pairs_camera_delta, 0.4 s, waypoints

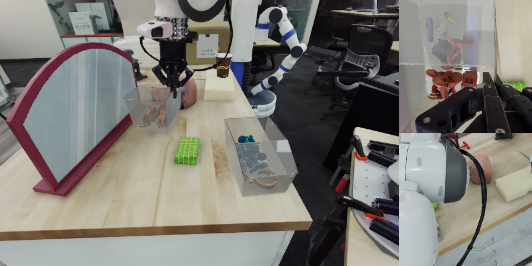R -83 -127 639, -5 82 57, 98 14 -11, 4. Camera 393, -1 -83 -56

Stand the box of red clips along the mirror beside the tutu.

position x=-37 y=+27 z=+32 rotation rx=+0.5 ry=+0.9 rz=+0.5 grip=-4
